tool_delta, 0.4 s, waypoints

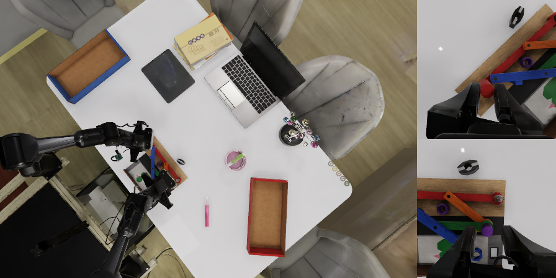R -178 997 -104, 20 97 15, 65 -2 -76, 34. L -251 1008 66, 36 93 -8, -13 -4 -99, 18. Camera 1063, 0 100 9, 100 0 0

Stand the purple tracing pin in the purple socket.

R492500521502494506496 L508488503506504501482
